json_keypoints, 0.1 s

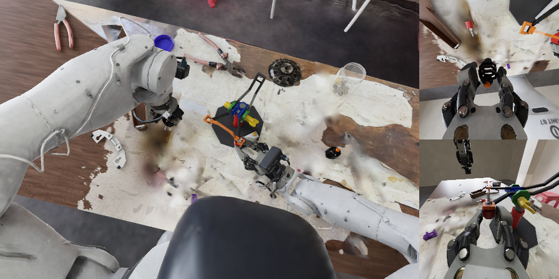R 410 -10 135, 43 90 9, 90 -44 3, 27. L 409 198 225, 3 -3 -100, -19 -98 2, 40. Camera 159 27 868, 31 7 -95, 22 -98 0
{"right": {"points": [357.9, -118.1, 123.3, 388.6, -0.3, 134.0, 430.7, -20.7, 135.4]}, "left": {"points": [406.1, 201.1, 344.8, 403.4, 167.9, 225.6, 414.9, 227.2, 224.1]}}

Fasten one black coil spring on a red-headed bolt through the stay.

{"right": {"points": [356.6, -117.0, 118.4, 388.7, 0.0, 130.7, 428.4, -19.3, 132.0]}, "left": {"points": [406.0, 201.0, 344.8, 407.2, 187.7, 225.1, 411.0, 207.3, 224.7]}}
